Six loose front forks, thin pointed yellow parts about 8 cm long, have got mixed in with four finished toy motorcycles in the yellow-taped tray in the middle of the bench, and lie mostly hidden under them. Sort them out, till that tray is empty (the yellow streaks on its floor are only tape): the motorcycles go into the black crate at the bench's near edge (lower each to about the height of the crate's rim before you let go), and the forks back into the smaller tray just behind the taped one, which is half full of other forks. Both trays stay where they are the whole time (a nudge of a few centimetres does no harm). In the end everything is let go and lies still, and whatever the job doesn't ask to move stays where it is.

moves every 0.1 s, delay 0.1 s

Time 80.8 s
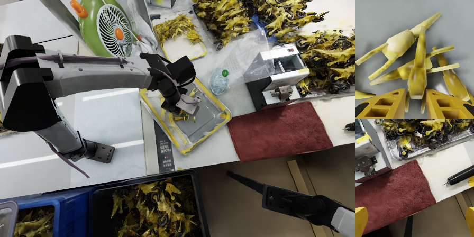C574 R620564275511588546597499477094 L495635295526595483451498413018

L500500500500500500483
L500500500500500500483
L503486502502500497490
L507472504504500493490
L510460510505494492490
L511449515506488491490
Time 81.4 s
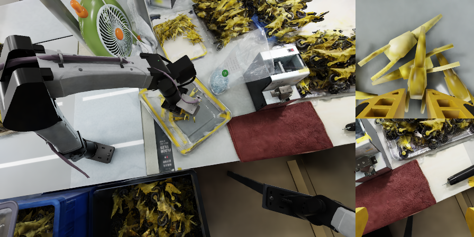C574 R620564275511588546597499477094 L496633295528595484452499413018

L509447526506483491490
L504452534506480492490
L498466542505478494490
L492475550505476495490
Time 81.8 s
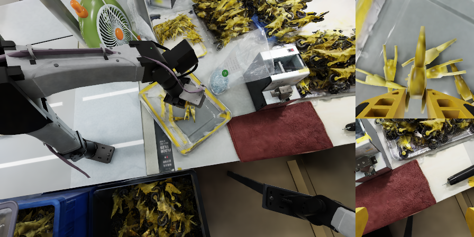C574 R620564275511588546597499477094 L500623300537593491462506408018

L491480553506476495490
L492482554506476495490
L492484553506477495490
L491488554505477495490
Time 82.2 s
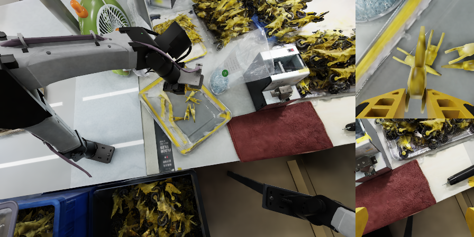C574 R620564275511588546597499477094 L499618316543590504485512402018

L490493553505477496490
L489497553504476497490
L488499552503476498490
L488499553503476497490
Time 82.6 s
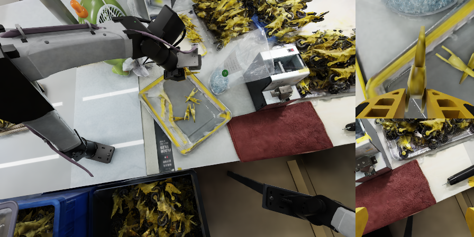C574 R620564275511588546597499477094 L498617331546587516505516401018

L488497554503476496490
L487497553503476497490
L487498553503476497490
L487497554504476497490
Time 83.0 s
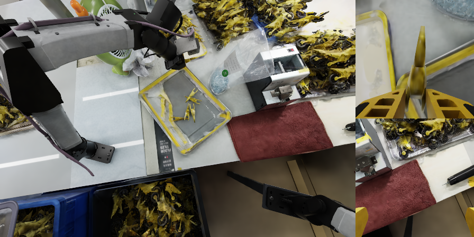C574 R620564275511588546597499477094 L497616343546585526523517404018

L486497554504476496490
L485497554504475496490
L484498554503475496490
L484499554503475496490
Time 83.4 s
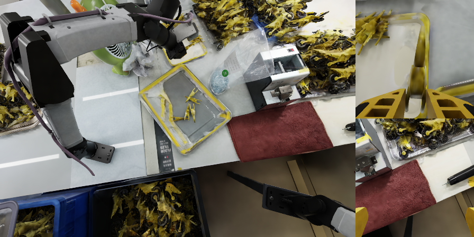C574 R620564275511588546597499477094 L496616360544581539544518412018

L484505552503476497490
L484510551503477497490
L484517545503483499490
L484519538502488500490
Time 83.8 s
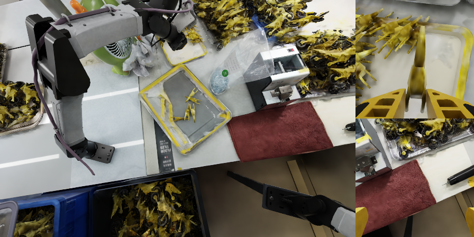C574 R620564275511588546597499477094 L496619373539579547559518421018

L485517531502491501490
L487509523502493500490
L489506520502494500490
L489505518502495500490
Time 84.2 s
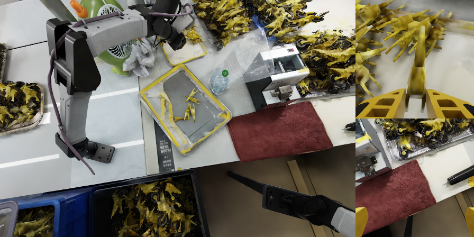C574 R620564275511588546597499477094 L495625378538579548561518423018

L489507518502495500490
L488509517502495501490
L488509516501495501490
L488507516502495501490
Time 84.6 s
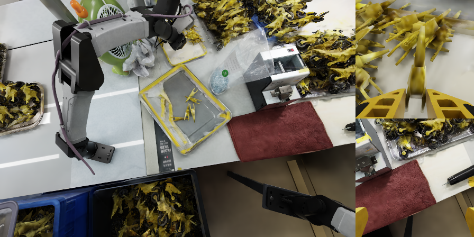C574 R620564275511588546597499477094 L494628380538579549562518424018

L488506516502495501490
L488505516502496501490
L488503514502496501490
L488501513502496501490
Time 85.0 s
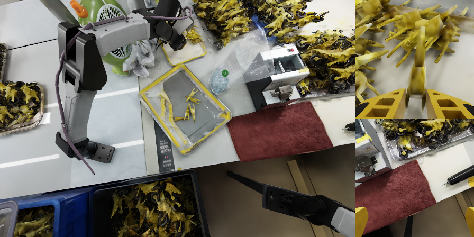C574 R620564275511588546597499477094 L494630382537579549562518424018

L489500512502496501490
L489499511502496501490
L489500511502496501490
L489500511502496501490
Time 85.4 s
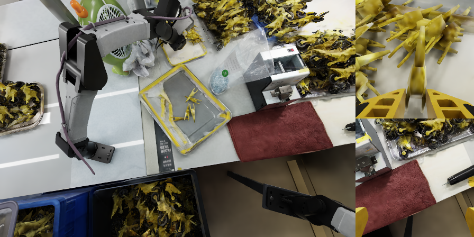C574 R620564275511588546597499477094 L494630382537579549563518424018

L490500509501497501490
L493500506
L496500503
hold
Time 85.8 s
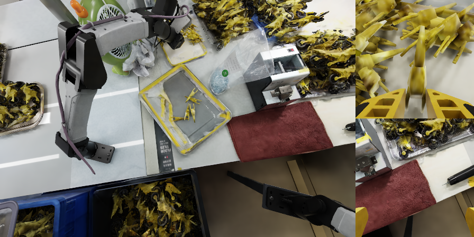C574 R620564275511588546597499477094 L492630385536578551565519426018

hold
hold
L501500499500500500518
L501500499500500500518
L501500499500500500514
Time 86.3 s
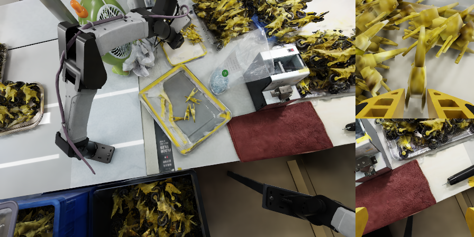C574 R620564275511588546597499477094 L491630385535578551565519426034

hold
hold
hold
L501493496499499500500
L502485493497499500500
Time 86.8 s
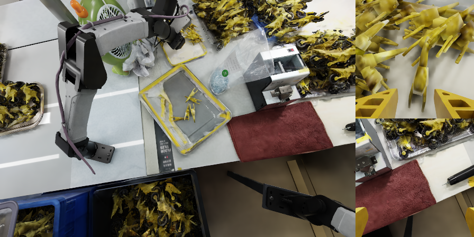C574 R620564275511588546597499477094 L491630385535579551565519426034

L502472488496498500500
L506460486497497498500
L509457477497497498500
L514451471498497497500
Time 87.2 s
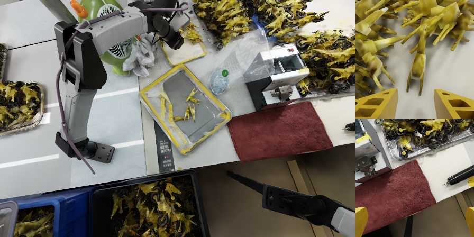C574 R620564275511588546597499477094 L489628380530585544566515426034

L516449464499497496500
L517447463500497494500
L513458458499496495500
L508476454496496498500
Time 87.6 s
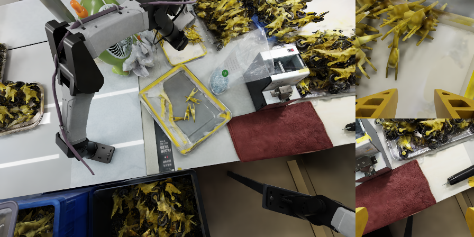C574 R620564275511588546597499477094 L495618370531585543567512427034

L506491451494496500500
L505495451493496500500
L505493451493495500500
L505488452495495499500
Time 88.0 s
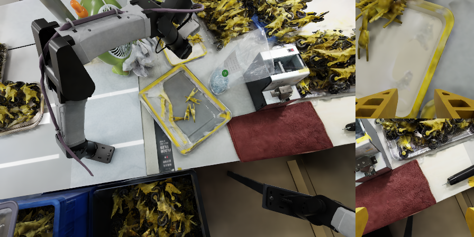C574 R620564275511588546597499477094 L498620355528589536568508428034

L506486452495495498500
L505487452495495498500
L504489452495495498500
L503491452494495499500
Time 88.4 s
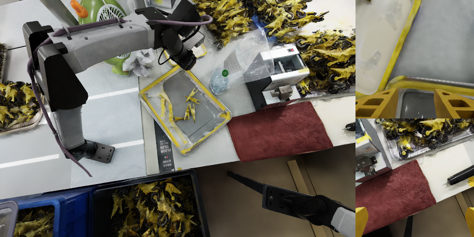C574 R620564275511588546597499477094 L501620341527591532570504429034

L503492452494495499500
L503493453494494499500
L499491466496495499500
L498493470498496499500
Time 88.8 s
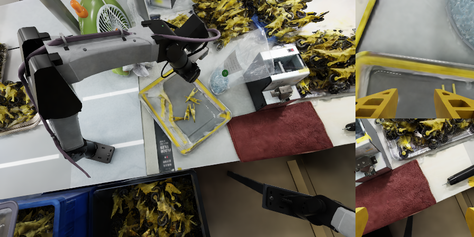C574 R620564275511588546597499477094 L505622328526593527572500431034

L497495472498496499500
L499496471499497499500
L500492478
L499492482
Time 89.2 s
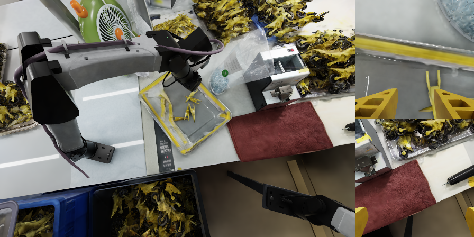C574 R620564275511588546597499477094 L505625321524594525574499432034

L498492486501498498500
L498493485
L498493485
L498493485
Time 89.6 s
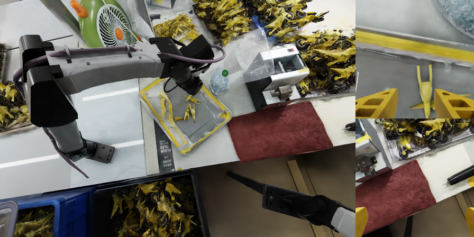C574 R620564275511588546597499477094 L506626318523594525574499433034

L498492486
L498491487502499497500
L498491487502499497500
L496489490
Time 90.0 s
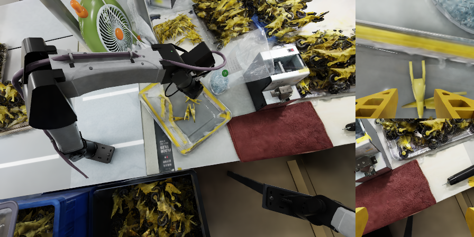C574 R620564275511588546597499477094 L506628315524594525574499433034

L496488492
L496487494
L496487494
L496487494
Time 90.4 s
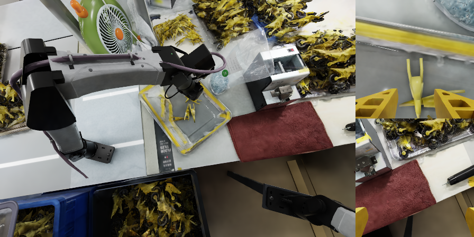C574 R620564275511588546597499477094 L506628315524594525575499434034

L496488494
L498489496
L499494498
hold
